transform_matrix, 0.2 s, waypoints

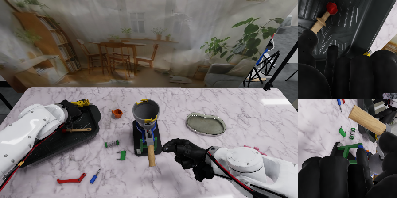R 344 -72 180, 12 98 13, -45 -6 89, 32, tips -21 -127 187, -5 -172 197, -24 -135 99, -2 -129 88, 10 -129 84. L 523 347 76, -13 8 -99, 99 6 -13, 26, tips -15 138 198, -2 167 188, -23 135 90, -9 132 79, 7 126 76. Camera 96 -11 705, 68 0 -73, 0 -100 1
right matrix: -0.883 -0.453 0.125 0.344 0.170 -0.061 0.983 -0.072 -0.438 0.889 0.131 0.180; gripper: 0.032; thumb: -0.021 -0.127 0.187; index: -0.005 -0.172 0.197; middle: -0.024 -0.135 0.099; ring: -0.002 -0.129 0.088; little: 0.010 -0.129 0.084
left matrix: -0.049 0.990 -0.130 0.523 0.995 0.059 0.076 0.347 0.083 -0.126 -0.989 0.076; gripper: 0.026; thumb: -0.015 0.138 0.198; index: -0.002 0.167 0.188; middle: -0.023 0.135 0.090; ring: -0.009 0.132 0.079; little: 0.007 0.126 0.076

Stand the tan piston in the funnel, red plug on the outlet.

right matrix: -0.883 -0.453 0.125 0.344 0.170 -0.060 0.984 -0.072 -0.438 0.890 0.130 0.179; gripper: 0.035; thumb: -0.020 -0.127 0.187; index: -0.004 -0.172 0.196
left matrix: -0.066 0.989 -0.132 0.527 0.995 0.076 0.070 0.356 0.079 -0.126 -0.989 0.072; gripper: 0.024
